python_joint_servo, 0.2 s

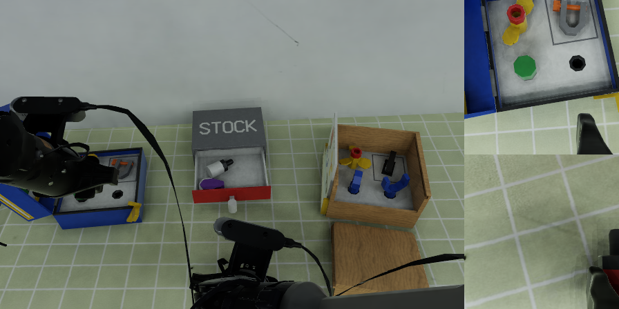R joints 68 121 -76 -40 51 110, 260 30 29, 48 -12 -87, -29 -96 -3, 22. L joints -5 86 -58 -2 36 2, 367 264 151, 47 -4 -88, -9 -100 0, 32. Camera 24 42 581, 67 2 -74, -1 -100 -4
right.servo_j([1.185, 2.116, -1.334, -0.701, 0.898, 1.920])
right.gripper.move(0.022)
left.servo_j([-0.081, 1.501, -1.007, -0.031, 0.635, 0.027])
left.gripper.move(0.032)

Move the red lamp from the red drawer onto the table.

right.servo_j([1.189, 2.141, -1.321, -0.718, 0.893, 1.937])
right.gripper.move(0.017)
left.gripper.move(0.031)
